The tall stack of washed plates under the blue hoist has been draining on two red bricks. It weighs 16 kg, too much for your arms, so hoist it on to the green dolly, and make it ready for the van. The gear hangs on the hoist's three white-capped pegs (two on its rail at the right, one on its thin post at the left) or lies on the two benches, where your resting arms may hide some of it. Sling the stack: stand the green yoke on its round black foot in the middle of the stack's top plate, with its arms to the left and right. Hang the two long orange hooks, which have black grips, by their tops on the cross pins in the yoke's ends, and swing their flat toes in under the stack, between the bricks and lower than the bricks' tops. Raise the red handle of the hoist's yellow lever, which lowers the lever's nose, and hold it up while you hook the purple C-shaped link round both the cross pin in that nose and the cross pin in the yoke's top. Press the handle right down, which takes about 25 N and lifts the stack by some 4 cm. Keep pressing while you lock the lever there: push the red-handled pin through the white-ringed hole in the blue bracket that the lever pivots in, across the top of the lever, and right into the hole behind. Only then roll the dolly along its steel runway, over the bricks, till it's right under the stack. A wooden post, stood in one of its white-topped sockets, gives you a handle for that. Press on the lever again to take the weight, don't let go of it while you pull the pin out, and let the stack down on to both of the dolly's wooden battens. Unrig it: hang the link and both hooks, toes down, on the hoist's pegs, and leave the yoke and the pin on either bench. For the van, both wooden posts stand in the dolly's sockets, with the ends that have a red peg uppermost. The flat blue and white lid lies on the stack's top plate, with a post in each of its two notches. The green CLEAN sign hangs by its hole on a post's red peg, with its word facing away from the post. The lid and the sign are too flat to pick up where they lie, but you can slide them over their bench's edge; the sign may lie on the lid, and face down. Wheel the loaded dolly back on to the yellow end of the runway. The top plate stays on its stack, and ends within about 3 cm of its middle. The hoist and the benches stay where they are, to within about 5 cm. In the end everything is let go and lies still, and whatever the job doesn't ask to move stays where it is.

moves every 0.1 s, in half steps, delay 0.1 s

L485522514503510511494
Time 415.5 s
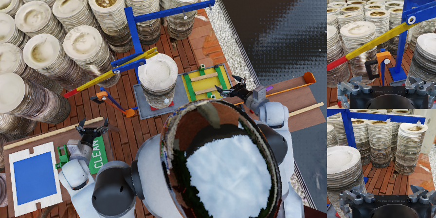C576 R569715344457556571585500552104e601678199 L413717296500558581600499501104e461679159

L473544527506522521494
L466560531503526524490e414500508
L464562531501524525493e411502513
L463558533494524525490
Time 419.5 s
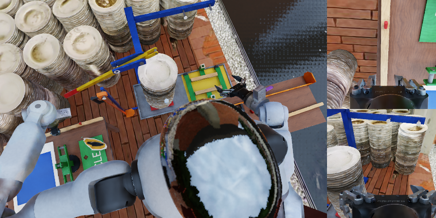C576 R569715344457556571585500552104e601678199 L355738281468594489531500405043e378633205

hold
hold
L494516498
L489530497
L491534495
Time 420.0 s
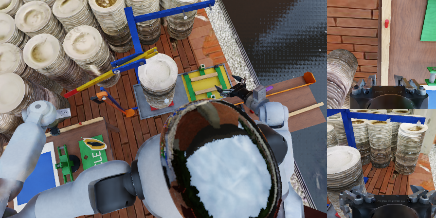C576 R569715344457556571585500552104e601678199 L354741281468594489531500405043e378635205

L494518498
L494516498501498502500
L492516498
L497518495
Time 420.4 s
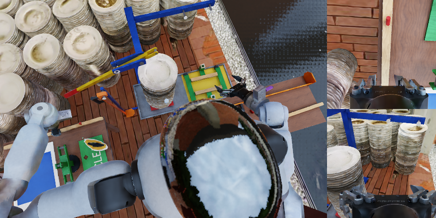C576 R569715344457556571585500552104e601678199 L353745280467594490532501405043e379640204

L497516497
L496514499
L496512499e498496506
L494512498e496494507
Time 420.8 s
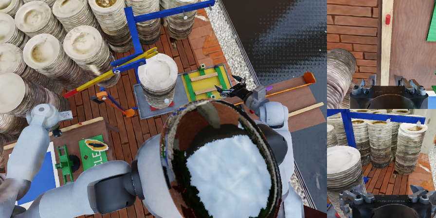C576 R569715344457556571585500552104e601678199 L352748280467594490532501405043e379641204

L492508498
L496504499500500500460
L499502502500500500460
L500502500500500500469
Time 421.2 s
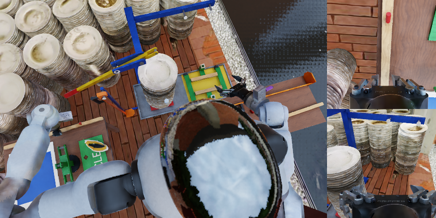C576 R569715344457556571585500552104e601678199 L351749280467594489532501405018e379641205

L500502500500500500483
L500500500500500500483
L500500500500500500483
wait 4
R471496491501488502492 L500478500
R440490484502474507492 L500454500
R448494486502478507494e550472513 L499454504
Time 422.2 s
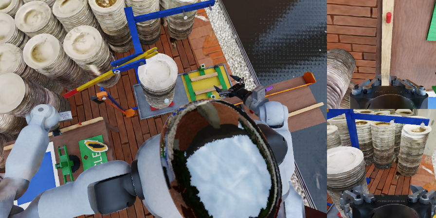C576 R563714342449554567580502559098e604677200 L352745279468594489533500406018e379638205

R452494486502480507491e554470516 L519462520502506499490
R440496478500472506492 L545468532502510492490
R451496483501478504494 L538470534504510495490
R457494489501482504490 L540478541506508493490
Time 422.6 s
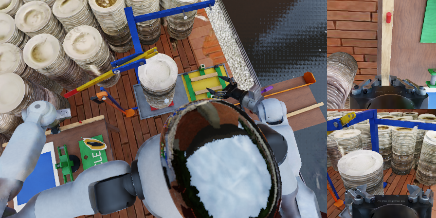C576 R553712339438551559570504571089e613673204 L357739283470595491528500404018e378635206

R452492486502480507492 L554482541507508490490
R446490486504476507494 L564480550508510486490e501522504
R469496491501486504500e529492523 L538484534507508492490
R469496493501486502492e531492528 L539488530507504490490
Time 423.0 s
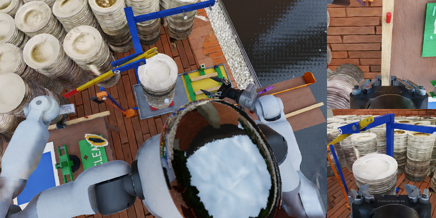C576 R544710337428547551560505580081e617674209 L367737291477597497523502403018e378638206

R458496485501480504492 L553486531506504485490
R446492484502476507494 L567482543510506482490
R469494493501486504500 L539486530507504490490
R467494490501486504492 L540488527506502487490
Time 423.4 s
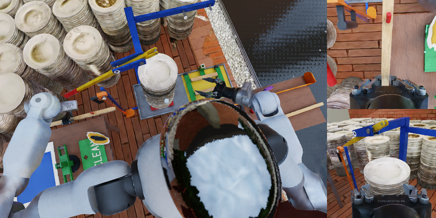C576 R536709334421545542549506587074e623674216 L377735296487599501521504402018e378640207

R456492485503480505492 L558488530508502481490e498496506
R448490485503476505494 L566486537511504478490e498494508
R448490485502476507490 L562484529509504478490
R447488482502476507491 L569486529509504476490
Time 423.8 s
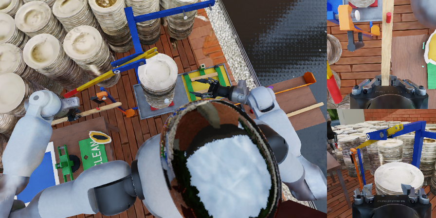C576 R526707331414541530535506593064e626676224 L390733301503600506521506402018e378642208

R451490483502478507494 L564488530509502478490
R449488483505476506491 L566490524507502477490
R447488482503476505492 L570488523507504475490
R451488483503476505494 L560488524507502477490e500504506
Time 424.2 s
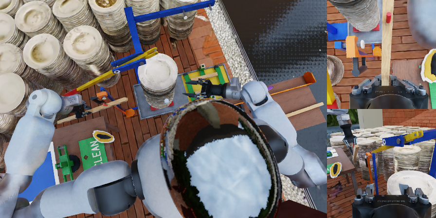C576 R516705327408537516519505598052e629679235 L404731306520597511520507402018e379645208

R451488483502476507491 L561492520507502477490e498504506
R449488483502476507492 L564492517507502477490
R453488484502478507495 L562492516506502479490
R453488484505476506500 L564492515505502476490
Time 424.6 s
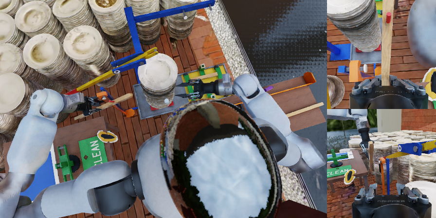C576 R506702323405533501502504600044e629683248 L417730309536592515520508402018e379648209

R449488481503476505500 L570490517506502475490
R453488484503478505500 L565494513507500477490e504516501
R453488484503476505500 L566494511505500476490e504514501
R449488483505476506500 L572496505503502476490
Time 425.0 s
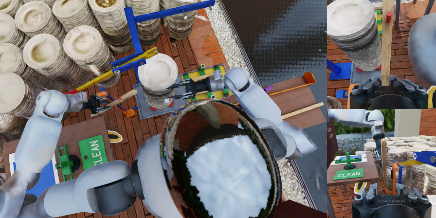C576 R496700318406529485485502599044e626687261 L430728312551584518521508403018e381653210

R451488483505478506500 L571494509505502476490
R473492492501488502500 L567494505503500476490
R491498502 L572494503502500473490
L568496504503500476490
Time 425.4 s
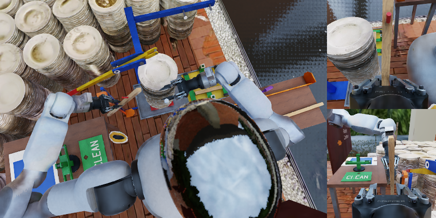C576 R490698316407528477476500597044e622691269 L445727314566573520522507403018e383658210

L567498499503500476490
L572496496502498473490
L566498497499498475490
L568498497501500475490
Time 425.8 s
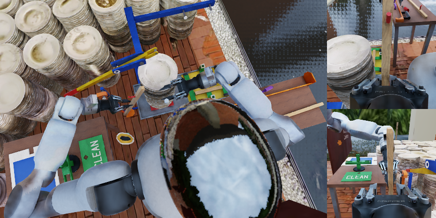C576 R490698316407528476476500597044e622691269 L459726314577560522524504403018e386666209

L568496497502500473490
L564496494501500475490
L537498496500500487490e522534496
L530498498499500489490e520530496
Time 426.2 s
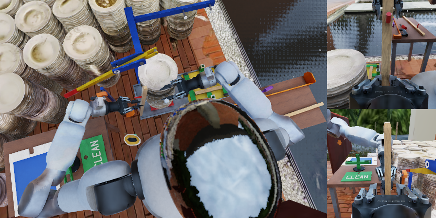C576 R490698316407528476476500597044e622691269 L470726313585548522525501403018e390673209

L531494501502500488490
L532496499502500488490
L526498497501500490490
L520498497500500492490
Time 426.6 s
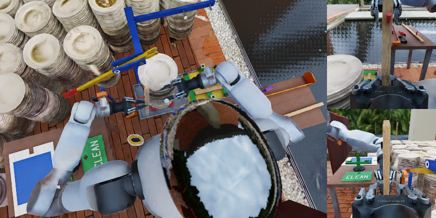C576 R490698316407528476476500597044e622691269 L476725313588541523525500403018e393677209

L517498499500500494490
L515498498500498494490
L515498498502500494490
L513498498502500494490
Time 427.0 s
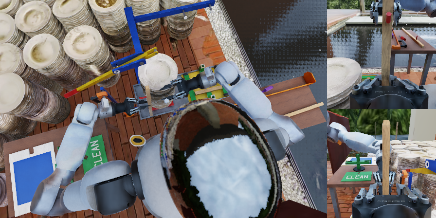C576 R490698316407528476476500597044e622691269 L479725313590537523526499403018e395679208

L513496500
L511498499499500496490
L507496498
L502498499
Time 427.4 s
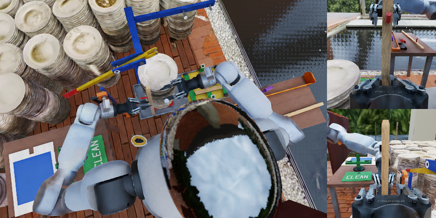C576 R490698316407528476476500597044e622691269 L480725313591535523526498403018e395680208

hold
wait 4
R479506494
R462512489
R457510483
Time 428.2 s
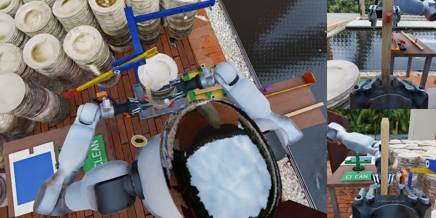C576 R486700315407528477476500597044e620692269 L480725313591535523525498403018e396681208

R476504491
R481502492
R479504494
R478502491
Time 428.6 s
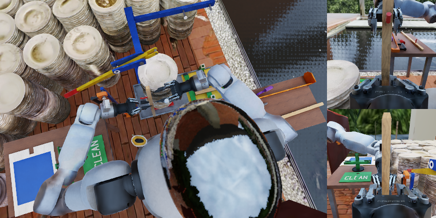C576 R481701314407528476476500597044e617695270 L480725313591535523525498403018e396681208

R483502495
R487502496
R489502497
R488502498
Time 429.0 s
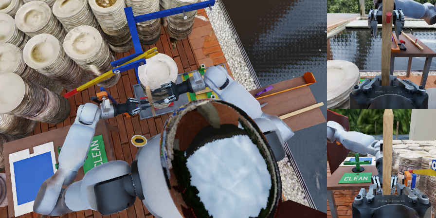C576 R478702313407528476475500597044e615697270 L480725313591535523525498403018e396681208

R488502498
R489502497
R494502498
R498500499499500502460
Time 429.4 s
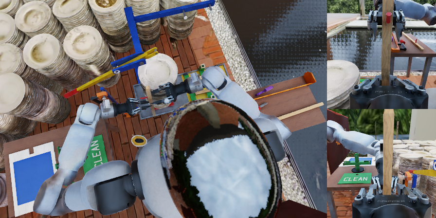C576 R476702312407528476475500597044e614697271 L480724313591535523525498403018e396681208

R499500502499502502460
R500500500500502500467
R500498500500500500483
R500498500500500500483
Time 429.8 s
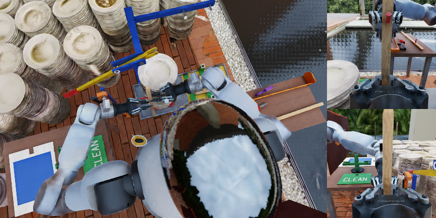C576 R476702312407527477476500597018e613698270 L480724313591535523525498403018e396681208

R500498500500500500483
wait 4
L500500500500500500525
L500500500500500500525
L500500500500500500522
L501502498499500502507
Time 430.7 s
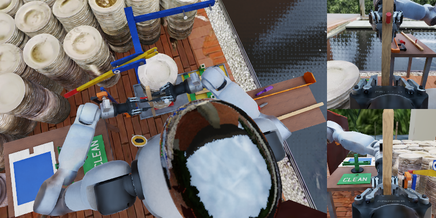C576 R476702312407527477476501597018e613698270 L481724313591535523525498403041e396681208

hold
hold
hold
hold
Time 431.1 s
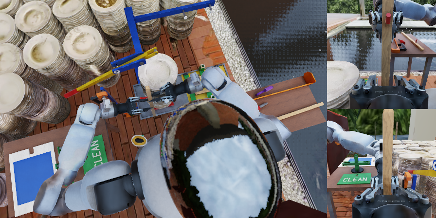C576 R476702312407527477476501597018e614697270 L481724313591535523525498403042e395680208

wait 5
R519500506 L473488494
R541500510 L445478488
R544504515 L439480488502500499500
R546510528500508500490 L449494489499492498500
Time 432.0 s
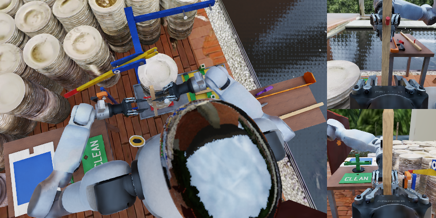C576 R482702313407527476476500597018e617695268 L473721311591534523525499403042e393675205

R553514541500516500490 L454504486497484495500
R553518541501518498490 L460506486497484495500
R550518542500518500490 L471512485497482495500
R553518547500522500490 L474516488497478495500
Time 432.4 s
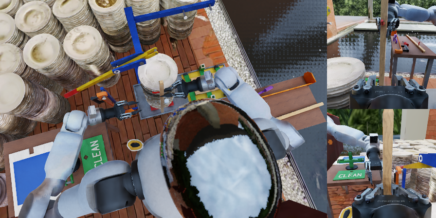C576 R492704321405527486486500599018e622691262 L465721309589532533536497407042e392669199

R557524553499524498490 L478520483495476494500
R536516532498514499490 L487512488497486497500
R535514536500514500490 L487512488497486497500
R544516547500520500490 L478512491497478495500e518490461
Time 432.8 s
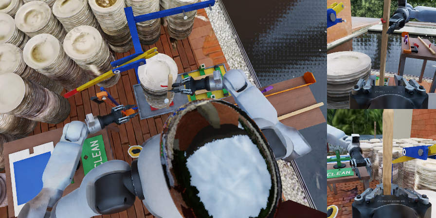C576 R500707329404527498498500600018e625688255 L461724308584530544548494412042e393664191

R554522556500524500490 L476520482496476493500e523488452
R536514534500516500490 L487512488497484495500
R535514536500516500490 L484512489497484497500
R543514546500520500490 L478512489497478495500
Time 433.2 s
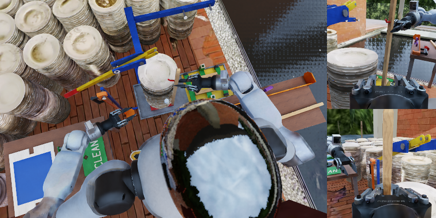C576 R508710337404527510511500599018e625687250 L457727305578529555559491420042e396662184

R552520557500522500490 L474518482496476493500
R533514537500514500490 L485512487497484495500
R532514539500516500490 L483510489497484497506
R540514549500520500490 L477510487497478497506
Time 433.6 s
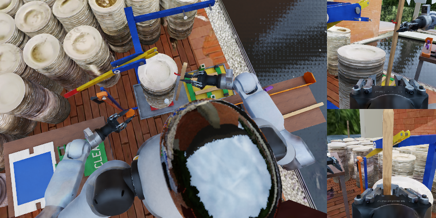C576 R516712345406527522523500597018e625687246 L453730303571528564569487429043e399660178

R549520560500524500490 L473516479495476494500
R532512541500516500490 L484510485497484497500
R530514538500514500490 L481508488497484497500
R539516551500520500490 L477508487497478497500
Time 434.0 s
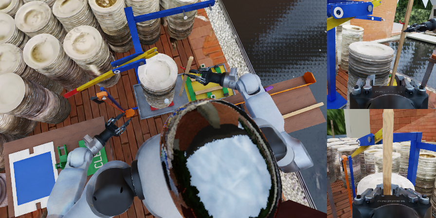C576 R523715354410527533534500594018e623689244 L448732300562529573578484439047e404658172

R548518564500524500490 L472512481495474496500e545494455
R532512541500514500490 L484506485497484497500e532498470
R531512543500514500490 L483504487497484497500
R538514555500520500490 L475506486496478499500
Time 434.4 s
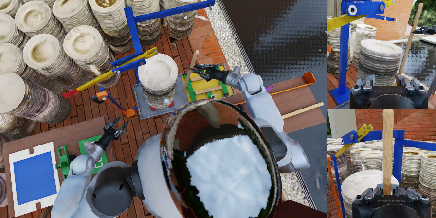C576 R530718364414527544545500589018e621691244 L444734298552530580585481451047e410656166

R545518566500524500490 L473508479495474496500
R530512540500514500490 L485504487497484497500
R529512542500514500490 L483504487496484499500
R538514555500520500490 L475504486496480499500
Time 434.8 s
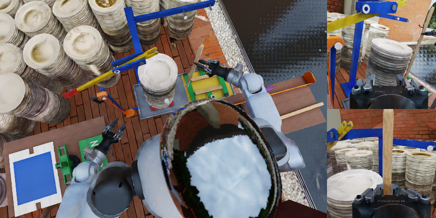C576 R537720373420527554556500583018e618693244 L439736295541532586591479464047e416654160

R546518564500524500490 L473506477494476498500
R530512540500514500490 L483502487496484499500
R529512542500514500490 L485502487497484497500
R538514555500520500490 L475502484494478498500
